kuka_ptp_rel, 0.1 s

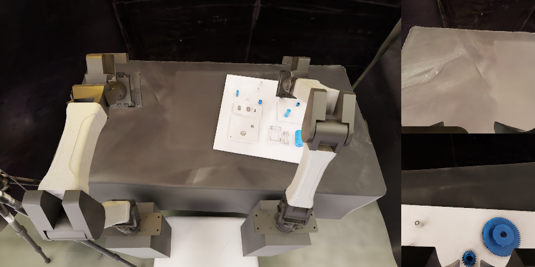R joints -9 116 78 -8 0 1, 498 -326 31, 69 -11 -72, -16 -99 -1, 29. L joints -1 73 72 -43 -1 -1, 333 248 212, 72 0 -69, 0 -100 0, 73. Camera -145 14 821, 51 0 -86, -1 -100 -1

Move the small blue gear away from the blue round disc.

R: PTP_REL {A1 -0.01, A2 0.05, A3 -0.33, A4 0.51, A5 -0.03, A6 0.02}
R: GRIP(30.1)
